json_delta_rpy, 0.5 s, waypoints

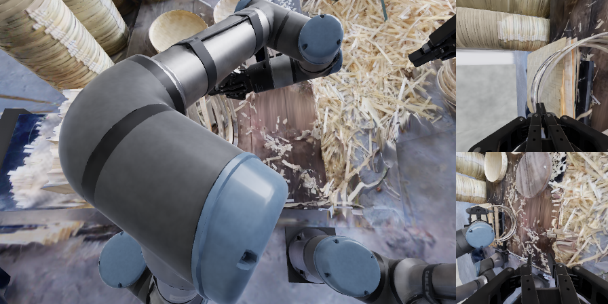R 462 -429 418, -8 60 -80, 10 -79 -60, 31. L 430 69 324, -9 94 -32, 3 -32 -95, 4. Camera 68 6 821, 34 3 -94, 3 -100 -2

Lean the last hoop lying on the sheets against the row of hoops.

{"right": {"position": {"x": 0.1, "y": 0.0, "z": -0.2}, "rotation": {"roll": 0.0, "pitch": -0.1, "yaw": 0.0}}, "left": {"position": {"x": 2.8, "y": -31.5, "z": 11.8}, "grip": 0.31}}
